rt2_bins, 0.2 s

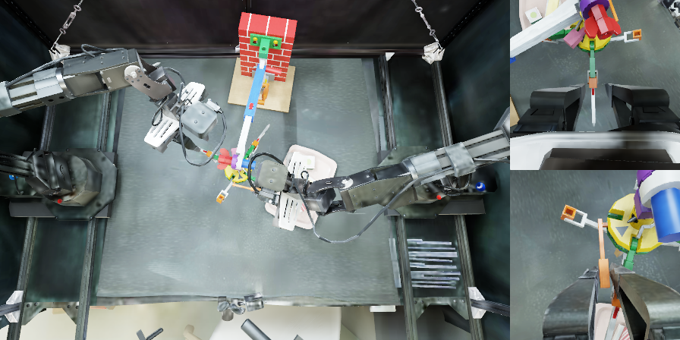R -51 -25 216, 17 70 -69, 97 -24 0, 8. L 48 98 248, -31 -38 -87, -84 55 6, 21. Camera -165 -10 877, 23 -1 -97, -1 -100 1

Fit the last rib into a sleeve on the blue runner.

0 128 128 128 128 128 128 255 136 130 123 137 132 148 142
